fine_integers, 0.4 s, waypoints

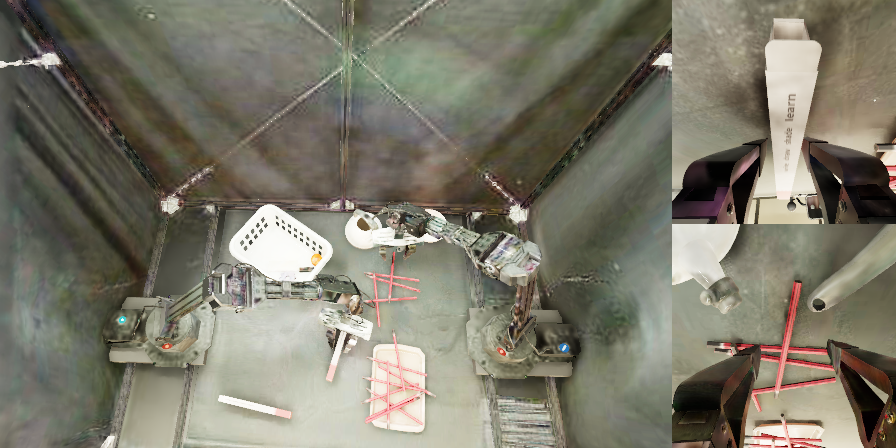R 244 -164 53, -20 -2 -98, 6 -100 1, 52. L -28 0 20, -46 12 -88, -26 -96 0, 31. Camera -224 2 1234, 44 1 -90, 3 -100 0
24399,-16393,5311,31109,919,-3112,5220,-2828,17,2001,-29572,3960,7545,3054

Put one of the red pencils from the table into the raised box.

24356,-16831,695,31113,829,-3142,2720,-2829,27,1971,-29572,3960,7545,2968
